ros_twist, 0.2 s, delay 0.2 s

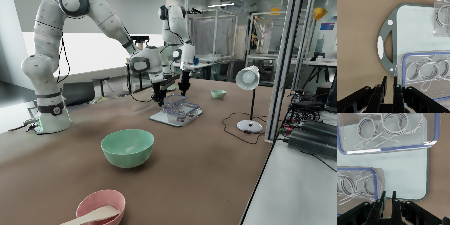R 357 -42 78, 0 21 -98, -2 -98 -21, 17. L 364 209 83, -1 -21 -98, -2 -98 21, 16. Camera 1078 -961 465, -55 76 -36, 81 58 -1

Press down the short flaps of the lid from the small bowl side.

right_twist: {linear: {x: 0.000, y: 0.009, z: -0.004}, angular: {x: 0.01, y: -0.01, z: 0.00}}
right_gripper: {position: 0.017}
left_twist: {linear: {x: 0.000, y: 0.000, z: 0.000}, angular: {x: 0.00, y: 0.00, z: 0.00}}
left_gripper: {position: 0.017}
